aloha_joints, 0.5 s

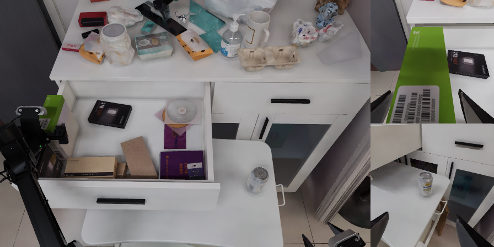R joints -29 36 41 -26 -58 -19, 253 -279 209, 84 48 -26, 49 -87 0, 88. L joints 41 101 124 -44 30 17, 440 566 325, 89 10 -45, 12 -99 1, 87. Camera -33 71 1076, 58 8 -81, 13 -99 0
[0.715, 1.767, 2.162, -0.775, 0.524, 0.304, 0.99, -0.498, 0.623, 0.707, -0.449, -1.009, -0.339, 1.00]

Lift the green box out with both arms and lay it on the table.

[0.712, 1.745, 2.110, -0.741, 0.513, 0.320, 0.15, -0.498, 0.623, 0.707, -0.448, -1.009, -0.339, 1.00]
